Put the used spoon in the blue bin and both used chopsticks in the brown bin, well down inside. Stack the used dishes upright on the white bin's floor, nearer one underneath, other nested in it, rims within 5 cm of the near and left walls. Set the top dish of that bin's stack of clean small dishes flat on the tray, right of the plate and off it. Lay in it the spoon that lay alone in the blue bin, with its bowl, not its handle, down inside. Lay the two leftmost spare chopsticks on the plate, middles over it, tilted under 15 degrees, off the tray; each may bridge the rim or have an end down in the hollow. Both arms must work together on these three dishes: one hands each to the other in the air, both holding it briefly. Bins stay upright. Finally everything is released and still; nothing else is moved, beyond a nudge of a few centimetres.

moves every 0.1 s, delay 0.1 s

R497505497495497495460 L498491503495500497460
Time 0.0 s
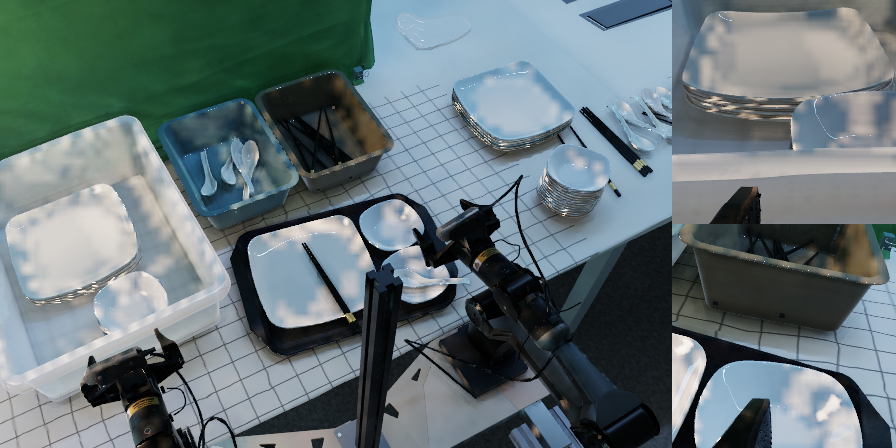C553 R546744441455524586584480550100 L412746375455524586588499547100

R495510493491494489460 L496481506490500494460
R493513491488492485460 L493473511486500492460
R493514489487491483473 L492471514485500492465
R493514489486490483486 L492472517484500491478
R493514488486490484500 L492473518484500491492
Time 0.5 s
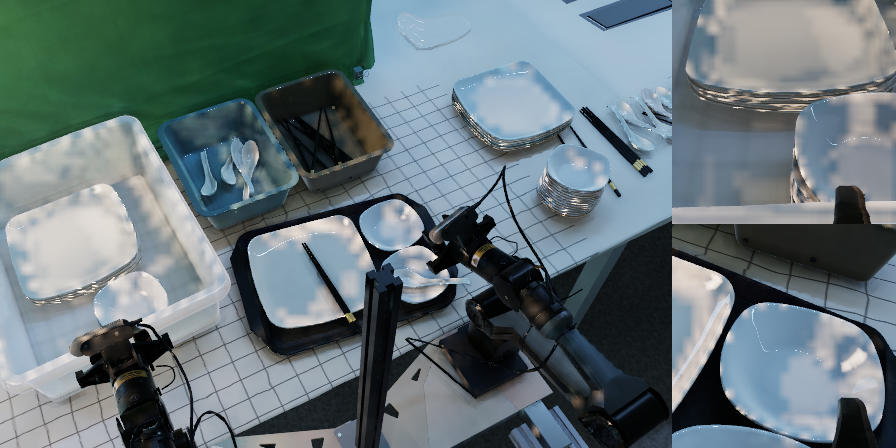C553 R544749438454543578576474559042 L410737378456540580588499548034

R494514488486490484500 L492473521484499491500
R495513488486489484500 L492474524483498491500
R496513488486489484500 L495483517488498494500
R498513489485489485500 L496492508494498497500
R500513489485489485500 L499499502497499499500
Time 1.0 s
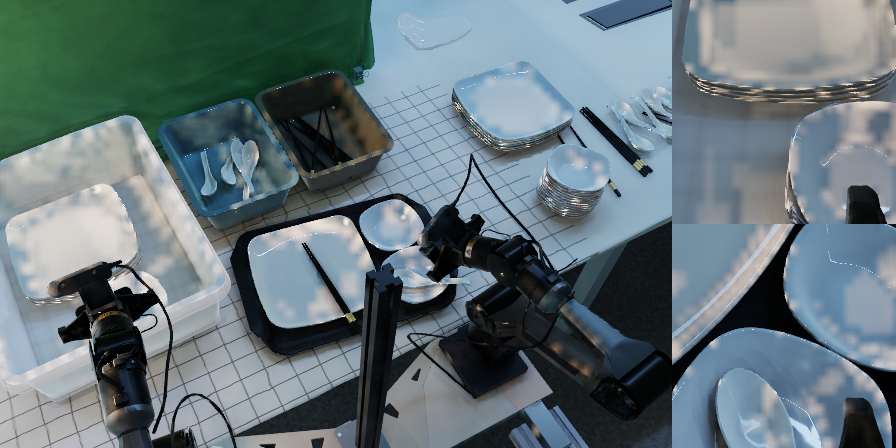C553 R542755434457567560561473575040 L407727386461560570587500549030

R500512489485488485500
R501513491484487486500 L500499502
R501514492484487487500 L499499502
R502513492484487487500 L500499502
R503513492484487488500
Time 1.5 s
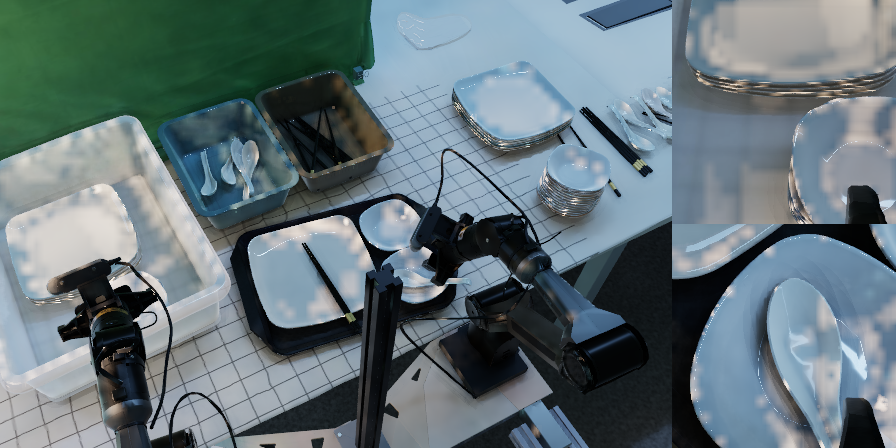C553 R543761430466586537542479588040 L407727386461561568587500550030

R504513493484487488500
R505513494485487489500
R503508496489491493500
R502507497492494495500
R501507498494496496500
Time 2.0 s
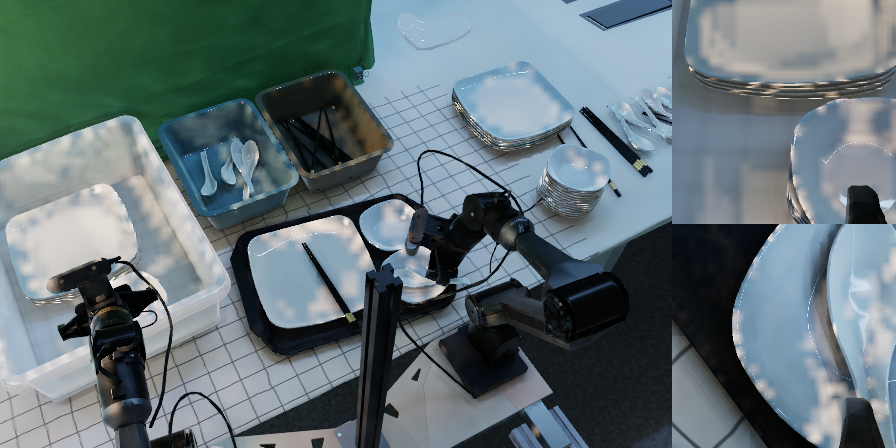C553 R544766427474596514526492596040 L407727386461562568587500550030

R501509499495496496500
R501509500496496497500
R500509501496495497500
R500507501497496497500
R500505501498497498500
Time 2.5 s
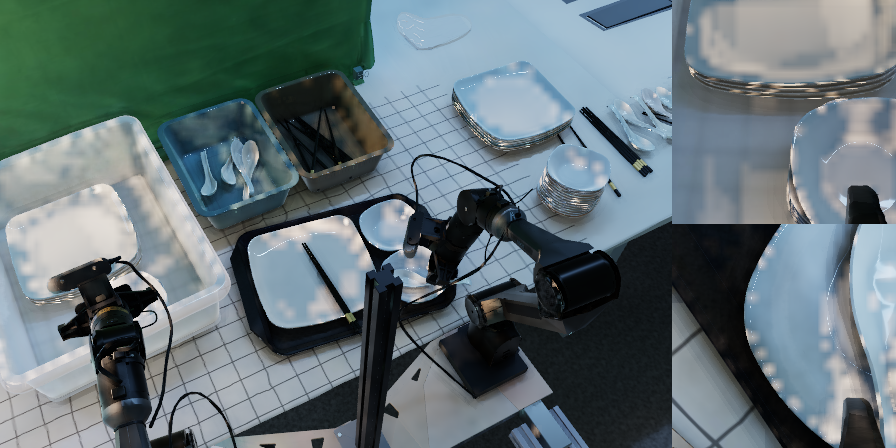C553 R544769427478597506522499598040 L407727386461562568587500550030

R500502501
hold
hold
hold
hold
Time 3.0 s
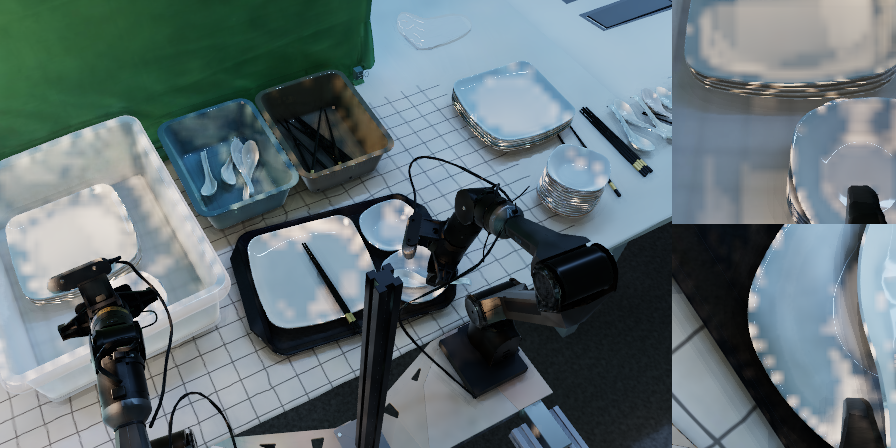C553 R544770427479598505521500598040 L407727386461562568587500549030

hold
hold
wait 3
R498509501
R495517502
R495521501
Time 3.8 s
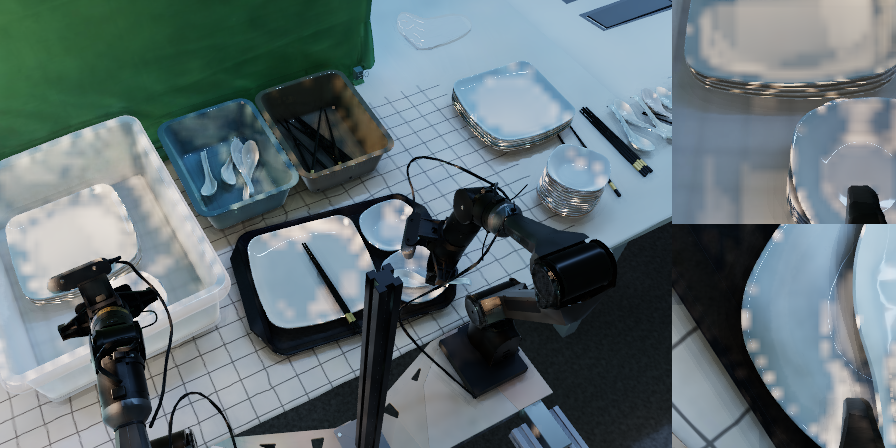C553 R544771428479598505519499598040 L407727386461562568587500549030

R496520499
R496516497499502501500
R496514497
R497512496
R498511496
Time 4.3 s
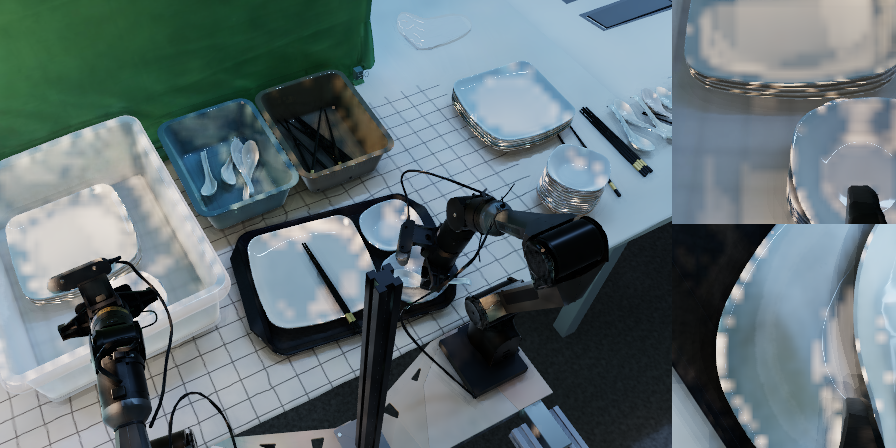C553 R542777429479598506519498598040 L407727386461562568587500549030

R498511496
R498511496
R499509496
R500506496
R501504495
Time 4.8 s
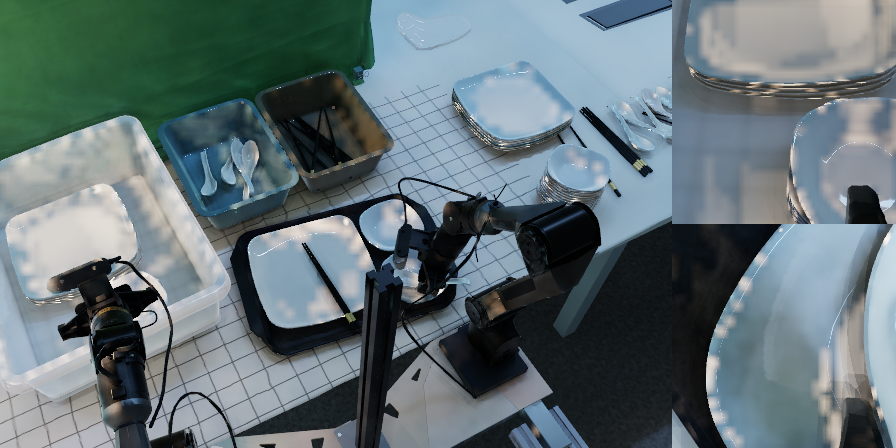C553 R541781429480598505519499598040 L407727386461562568587500549030

R501503495498502500495
R501503495498502500495
R501502495498502500490
R501502496499502500490
R500501497499501500490
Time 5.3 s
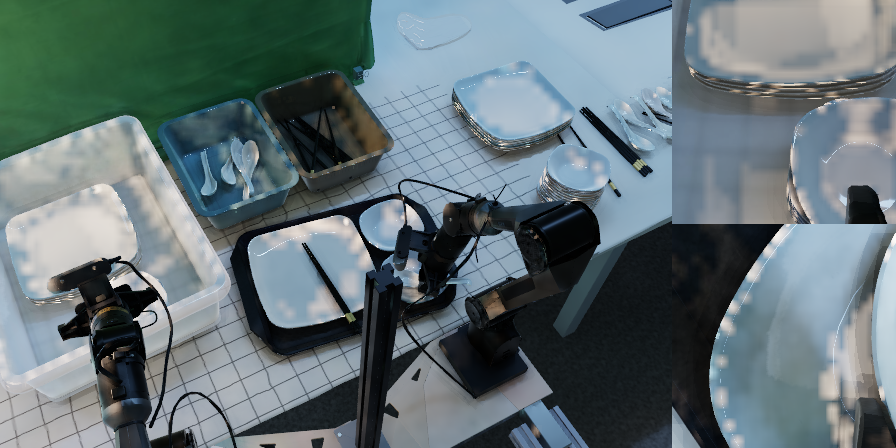C553 R541782428480598505519499598030 L407727386461562568587500549030

R500501498499501500490
R501501498499501500490
R501501498500501500495
R501501498500500500495
R501500498499500500495
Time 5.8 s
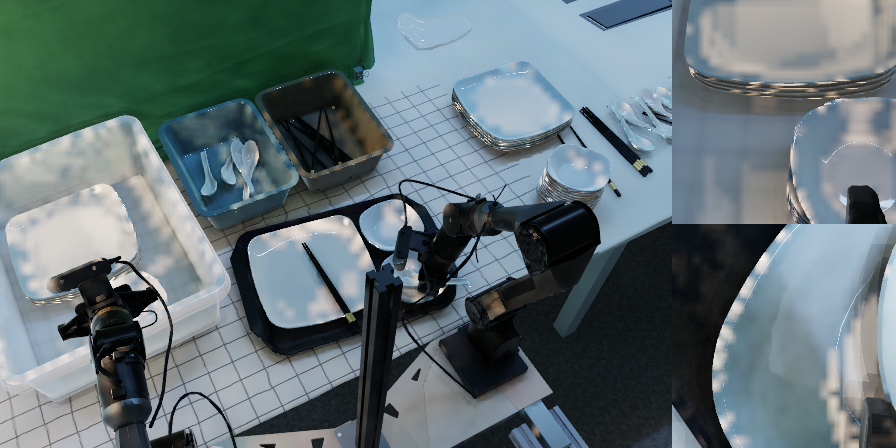C553 R541782428479598505520499598027 L407727386461562568587500549030

R501500498499500500505
R501500499
R500500499
R495485504500501500500
R490470509501502501500
R479461521503505502500
R470459533505506503500
R467465537505507503500
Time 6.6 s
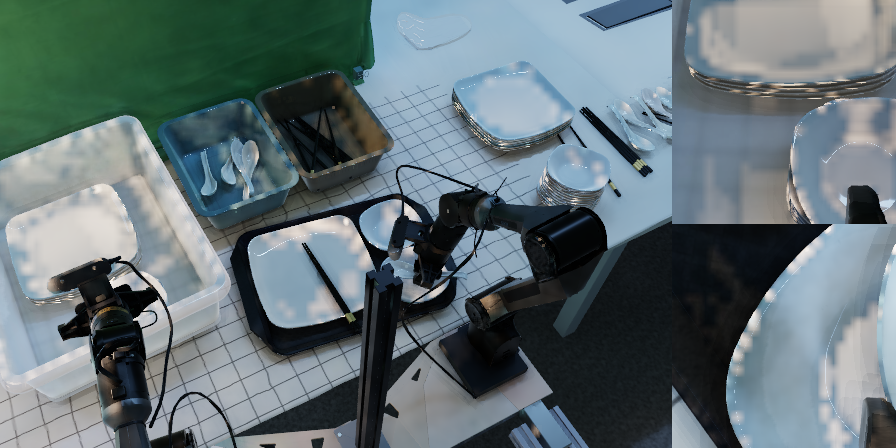C553 R537774430478597505524501597027 L407727386461562568587500549030

R467472536505507503500
R469477534504506502500
R478484525504504501500
R477485526504504501500
R474484529504505501500
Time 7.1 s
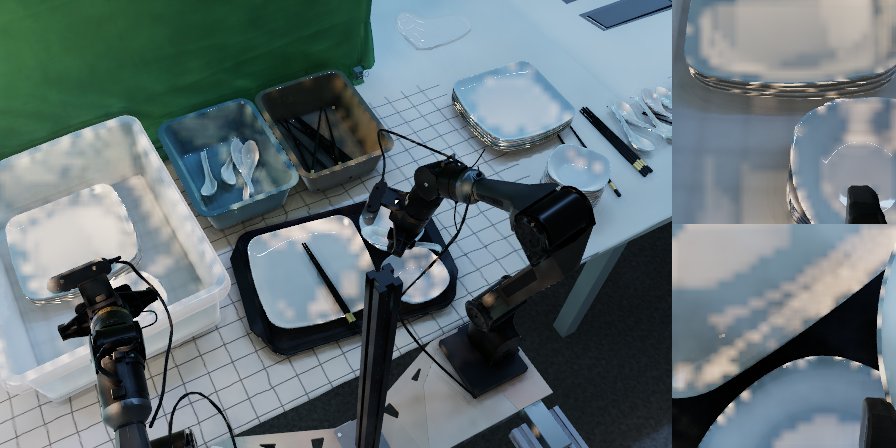C553 R526766442476596510533498594027 L407727386461562568587500549030

R469481534505506502500
R477485526505504502500
R476486525505504502500
R473485528505504502500
R467482534506506503500
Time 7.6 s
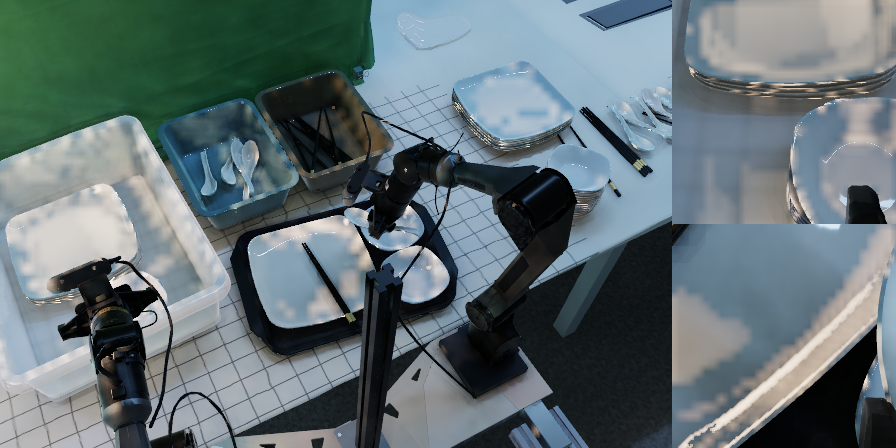C553 R516762451475596514540497592027 L407727386461562568587500549030

R475484528505504502500
R475485527505505502500
R472484529505505502500
R467483533506506503500
R475485526505504502500
